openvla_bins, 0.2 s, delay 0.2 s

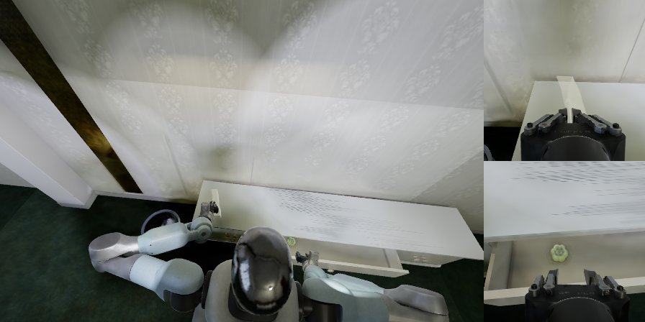R 348 537 1159, 9 9 99, 98 19 -11, 45. L -168 240 1169, 4 -20 98, 100 8 -2, 9. Camera 1556, 3 -63 -77

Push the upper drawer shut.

135 149 119 129 128 127 63 103 130 129 124 127 129 0
